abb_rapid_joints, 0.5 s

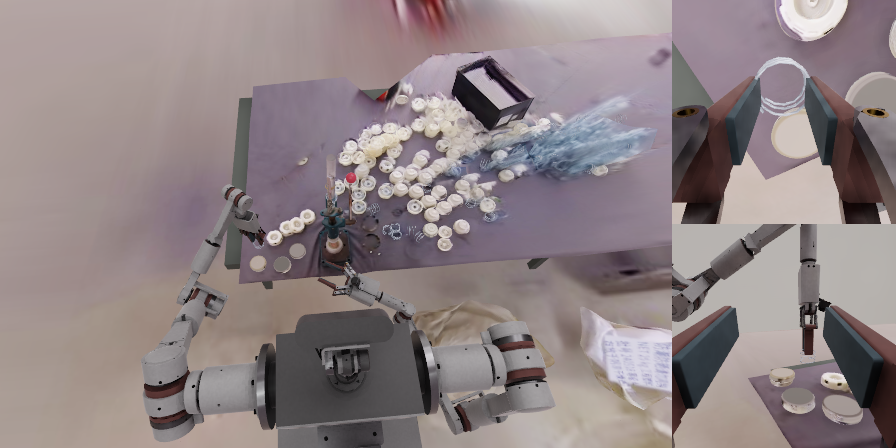R joints 86 -92 -104 -87 109 54 -108, 369 38 174, 41 87 25, 90 -43 0, 55. L joints -128 -81 124 -93 -35 118 -17, 556 290 86, -2 -6 -100, -42 -91 7, 29. Camera -90 12 1296, 50 -2 -87, -8 -100 -2
T_ROB_R: MoveAbsJ [86.5,-92.3,-104.2,-87.3,109.3,53.9,-108.2], vmax, fine, tool0;
T_ROB_R: g_MoveTo 54.8;
T_ROB_L: MoveAbsJ [-128.1,-80.9,124.0,-93.4,-34.7,117.8,-16.7], vmax, fine, tool0;
T_ROB_L: g_MoveTo 29.4;

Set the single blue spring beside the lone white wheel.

T_ROB_R: MoveAbsJ [86.4,-92.2,-104.2,-87.0,109.6,54.1,-108.6], vmax, fine, tool0;
T_ROB_R: g_MoveTo 55.8;
T_ROB_L: MoveAbsJ [-124.7,-80.3,127.7,-91.8,-29.9,112.8,-16.3], vmax, fine, tool0;
T_ROB_L: g_MoveTo 0.0;
